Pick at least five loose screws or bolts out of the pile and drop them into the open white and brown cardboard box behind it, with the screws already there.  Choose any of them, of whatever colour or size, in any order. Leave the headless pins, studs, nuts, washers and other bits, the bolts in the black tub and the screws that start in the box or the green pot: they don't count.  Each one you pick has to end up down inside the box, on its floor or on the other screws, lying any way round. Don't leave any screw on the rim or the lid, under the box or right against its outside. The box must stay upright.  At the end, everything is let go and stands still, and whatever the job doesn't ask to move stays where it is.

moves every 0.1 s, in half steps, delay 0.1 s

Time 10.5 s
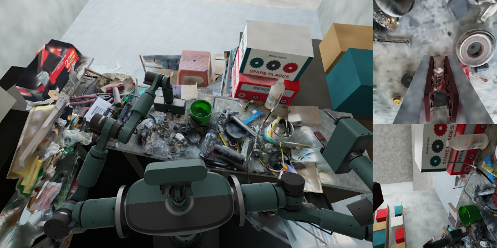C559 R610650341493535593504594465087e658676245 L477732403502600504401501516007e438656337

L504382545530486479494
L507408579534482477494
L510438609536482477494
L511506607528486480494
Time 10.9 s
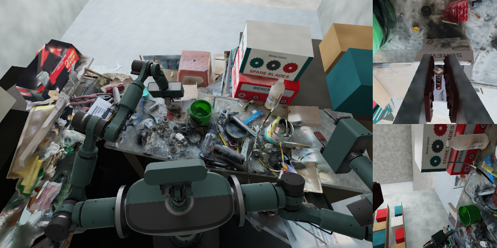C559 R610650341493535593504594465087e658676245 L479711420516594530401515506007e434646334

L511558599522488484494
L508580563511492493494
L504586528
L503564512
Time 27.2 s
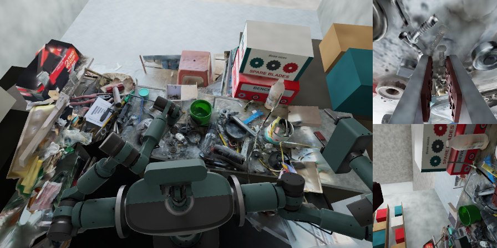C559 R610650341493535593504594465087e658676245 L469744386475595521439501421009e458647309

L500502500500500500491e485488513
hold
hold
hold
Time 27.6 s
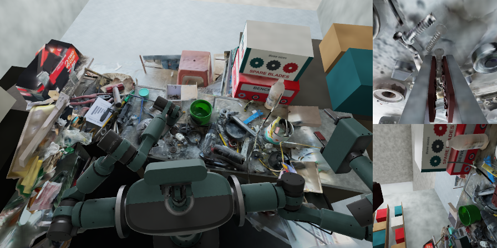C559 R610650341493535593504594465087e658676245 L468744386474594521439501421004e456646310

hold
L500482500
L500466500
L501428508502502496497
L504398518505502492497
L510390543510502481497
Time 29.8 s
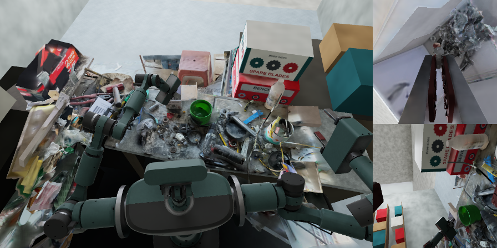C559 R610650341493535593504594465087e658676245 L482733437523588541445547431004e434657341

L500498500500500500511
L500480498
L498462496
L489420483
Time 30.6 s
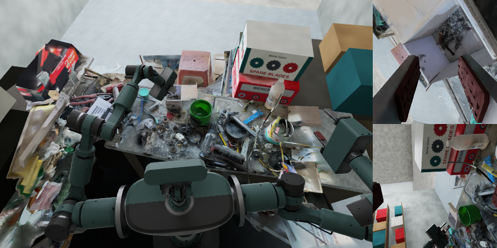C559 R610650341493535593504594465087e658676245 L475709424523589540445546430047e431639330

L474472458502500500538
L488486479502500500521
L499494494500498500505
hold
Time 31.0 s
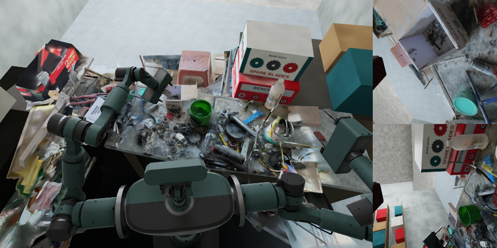C559 R610650341493535593504594465087e658676245 L472705419522588542445547431085e428630322

hold
hold
hold
hold
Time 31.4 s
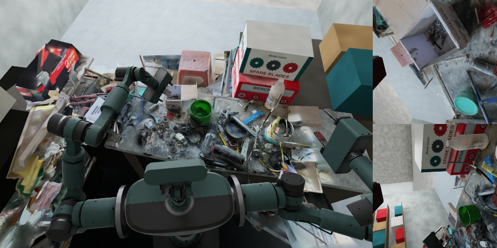C559 R610650341493535593504594465087e658676245 L472704419522588542445547431085e428630322

hold
hold
hold
hold
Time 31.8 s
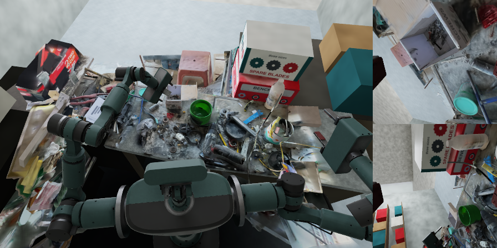C559 R610650341493535593504594465087e658676245 L472704419522588542445547431085e428630322

hold
hold
hold
hold
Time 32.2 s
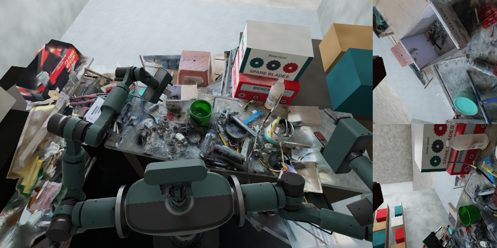C559 R610650341493535593504594465087e658676245 L472704419522588542445547431085e428630322

done
